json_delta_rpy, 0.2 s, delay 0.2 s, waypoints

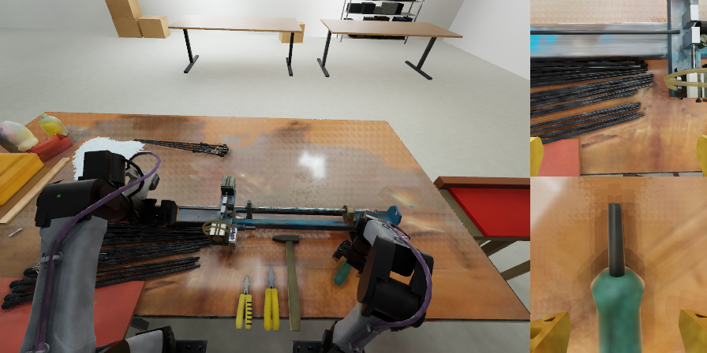R 252 -345 33, -7 2 -100, -66 -75 3, 66. L 273 265 319, 49 -2 -87, -2 -100 2, 93. Camera -48 -24 799, 70 -2 -72, 0 -100 3

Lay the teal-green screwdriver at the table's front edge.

{"right": {"position": {"x": 4.0, "y": 1.4, "z": -14.0}, "rotation": {"roll": 0.3, "pitch": -2.1, "yaw": 0.1}}, "left": {"position": {"x": -0.1, "y": -0.1, "z": 0.1}}}
